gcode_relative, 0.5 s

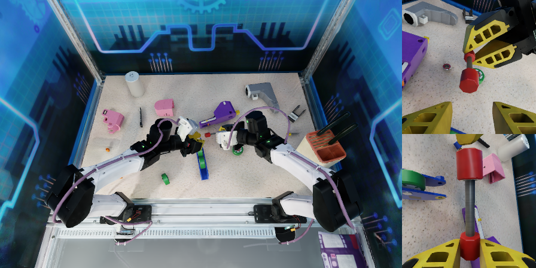R 289 -80 161, 46 72 -52, 71 5 70, 14. L 250 6 180, 34 -85 -40, -87 -45 22, 34. Camera -164 -8 951, 49 1 -87, 0 -100 -2

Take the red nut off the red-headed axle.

T1 G91 G1 X0.0 Y0.0 Z0.0 A0.0 B0.0 C0.0 S0.0
T2 G91 G1 X6.2 Y-13.4 Z-4.4 A-0.2 B-0.1 C-0.6 S33.7
